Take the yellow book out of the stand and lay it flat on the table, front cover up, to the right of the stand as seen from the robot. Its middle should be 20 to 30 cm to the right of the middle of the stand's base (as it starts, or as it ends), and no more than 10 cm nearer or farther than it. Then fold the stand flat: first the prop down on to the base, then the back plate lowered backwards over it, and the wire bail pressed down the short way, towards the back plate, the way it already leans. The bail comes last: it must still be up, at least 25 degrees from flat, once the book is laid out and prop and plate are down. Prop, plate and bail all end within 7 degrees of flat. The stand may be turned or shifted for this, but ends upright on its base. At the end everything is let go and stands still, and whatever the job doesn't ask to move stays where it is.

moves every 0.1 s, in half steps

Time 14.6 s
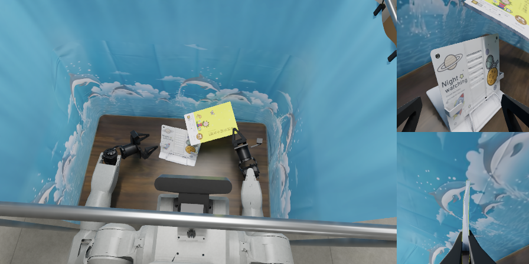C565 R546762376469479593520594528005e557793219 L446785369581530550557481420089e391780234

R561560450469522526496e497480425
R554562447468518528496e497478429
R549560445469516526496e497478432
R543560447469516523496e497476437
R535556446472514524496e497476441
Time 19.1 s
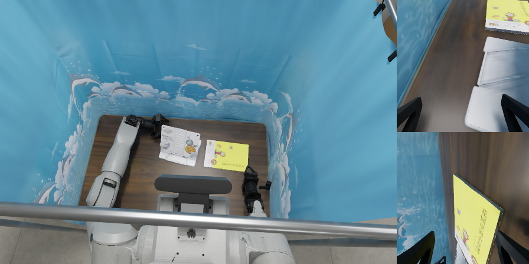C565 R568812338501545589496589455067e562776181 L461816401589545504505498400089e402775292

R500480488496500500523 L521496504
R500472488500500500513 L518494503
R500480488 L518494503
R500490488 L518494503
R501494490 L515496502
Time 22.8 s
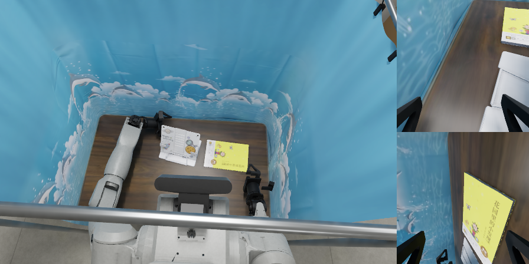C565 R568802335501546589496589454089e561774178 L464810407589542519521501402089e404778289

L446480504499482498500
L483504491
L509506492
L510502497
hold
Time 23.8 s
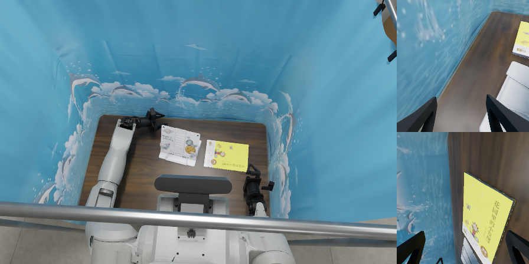C565 R568802335501546589496589454089e561774178 L456799409586538535537501407049e400779282

L498400501505470492477
L529404483504474491467
L552412469504476491477
L564442455502482492480
L563468449502486492493
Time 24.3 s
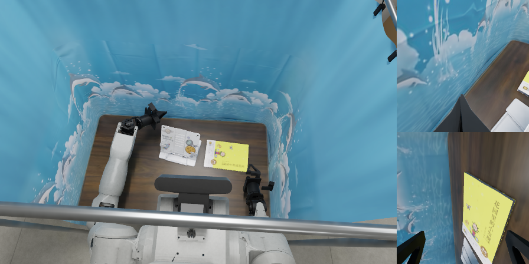C565 R568802335501546589496589454089e561774178 L463777405577531555558502418000e403784270

L555482451501488495500
L551500449500490496500
L550510447501494497500
L552514446501496497500
L531530474
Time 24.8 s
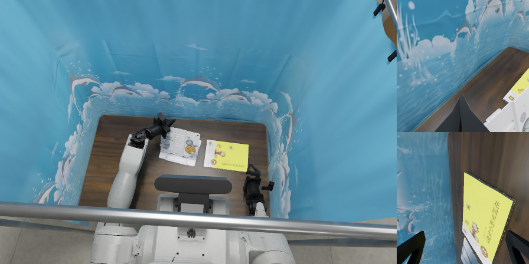C565 R568802335501546589496589454089e561774178 L473777395574529561564501423000e410789258

L515540498497500499500
L503542528498496504500
L501536541497496507500
L503548552495494508500
L505558555492494507500
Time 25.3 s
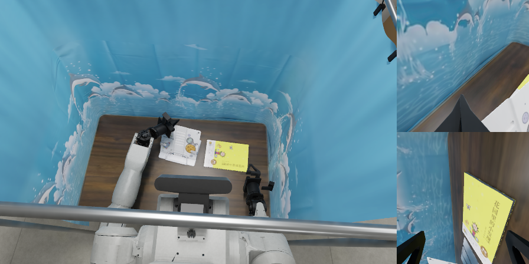C565 R568802335501546589496589454089e561774178 L478786400572531562565501424000e414790263

L503550547494494506500
L503558540492494507500
L503566540492494507500
L502564534492496507500
L502568527492496507500
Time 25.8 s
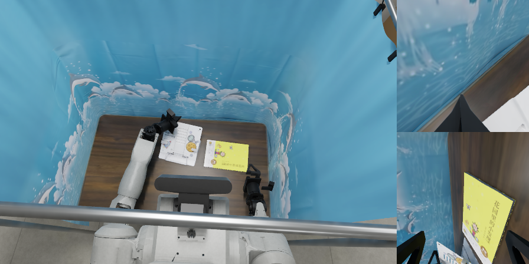C565 R568802335501546589496589454089e561774178 L479798411568537563568501427000e419790270

L503572524494496506500
L502568520494496506500
L501572513492496507500
L503574512492496507500
L501568509493496504500
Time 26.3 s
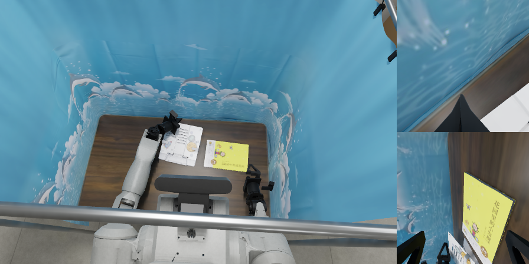C565 R568802335501546589496589454089e561774178 L479814416564543564571501429000e422789274

L502556503493498504500
L502548499495498503500
L502544499496498505500
L501542497
L494494474497496502500
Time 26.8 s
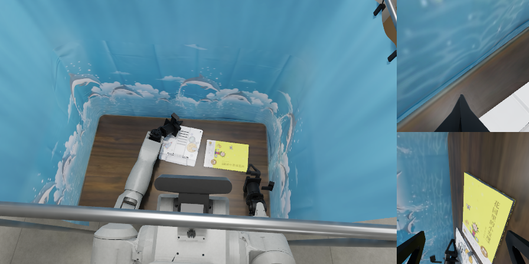C565 R568802335501546589496589454089e561774178 L479823415561547564572501431000e424790273

L486446450498492501500
L489422432500492500500
L482420434502490499500
L489456458
L499488482
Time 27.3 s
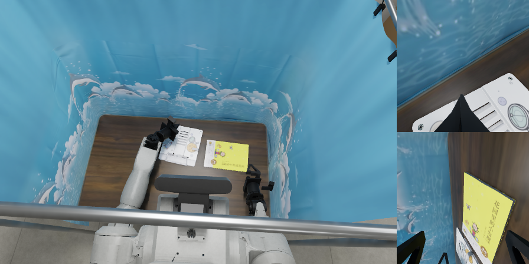C565 R568802335501546589496589454089e561774178 L476808403557546568576500435000e421792260

L499508498
hold
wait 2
L499502470
L495504440498498501500
L494508420
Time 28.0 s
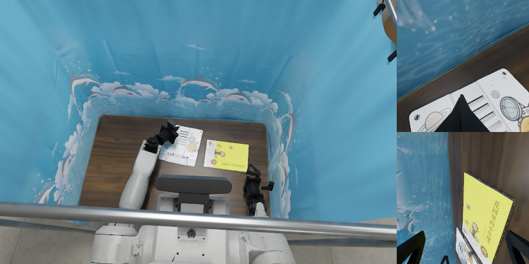C565 R568802335501546589496589454089e561774178 L476808397557546568577501436000e420792255

L496514442
L493510446500496500500
L492500440
L496498423
L499510444
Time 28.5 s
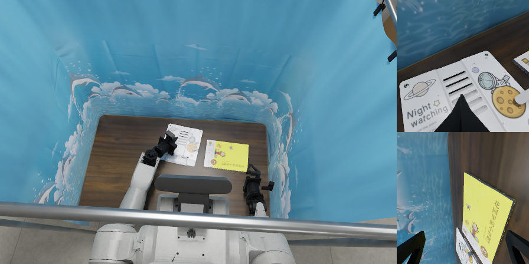C565 R568802335501546589496589454089e561774178 L474810382555547569578500438000e418792239

L496510446497498499500
L492504440
L495502429502496499500
L495530433
L494548443
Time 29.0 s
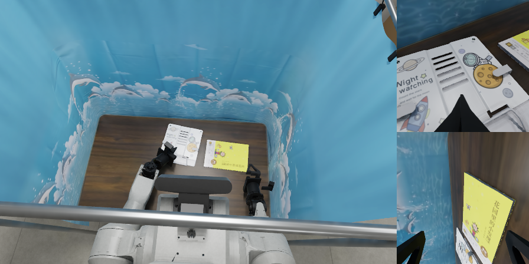C565 R568802335501546589496589454089e561774178 L473812369554546571579500439000e417790226

L497550472
L500546496
L499532510
L501524509
L501524506
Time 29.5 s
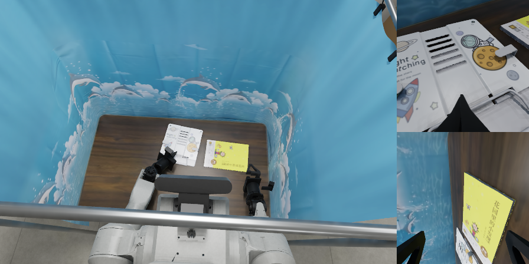C565 R568802335501546589496589454089e561774178 L472822367554547570580500439000e418789223

L502526503
L501516502
L501506502
L497474490498500501514
L490442480498500501509
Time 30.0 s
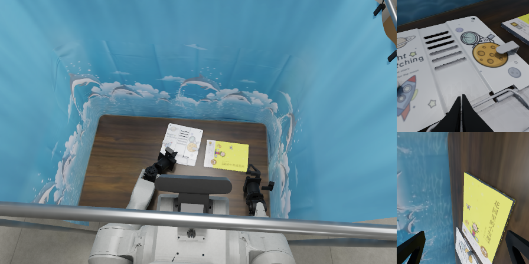C565 R568802335501546589496589454089e561774178 L473822366554547570580500439006e417789222

L483424471500500500532
L471428466502500499525
L467438461500500500540
L470440457500502500530
L472436456500502500540
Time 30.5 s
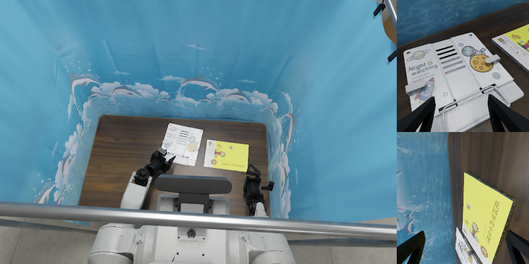C565 R568802335501546589496589454089e561774178 L466806359554546571580500440059e412786215

L469434460500500500530
L483462475500500500517
L497490488
L504504495
hold
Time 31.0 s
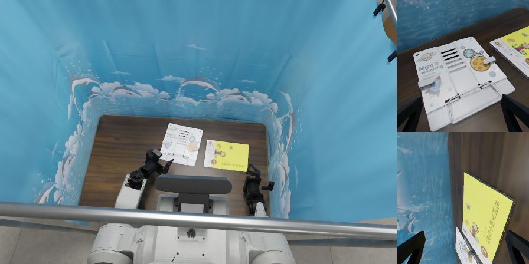C565 R568802335501546589496589454089e561774178 L462797355553546571580501440089e408783211

hold
hold
hold
hold
hold
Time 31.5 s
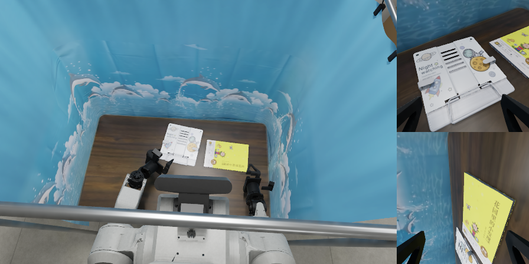C565 R568802335501546589496589454089e561774178 L462797355553546571580501440089e408783211

hold
hold
hold
hold
hold
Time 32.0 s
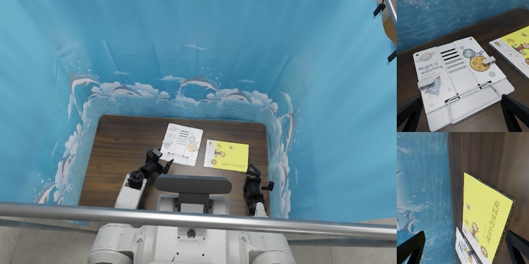C565 R568802335501546589496589454089e561774178 L462797355553546571580501440089e408783210

done
